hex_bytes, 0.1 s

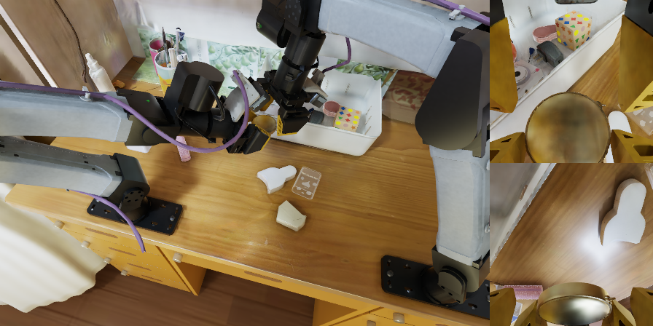R 66 428 420, -24 96 -13, 41 -2 -91, 75. L 35 435 404, 79 48 38, 43 -1 -90, 54. Camera 560, 1 82 58, 100 -1 0

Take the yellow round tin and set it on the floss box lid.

8598BE7F77E982A8093077D979478D8258097D8DA2
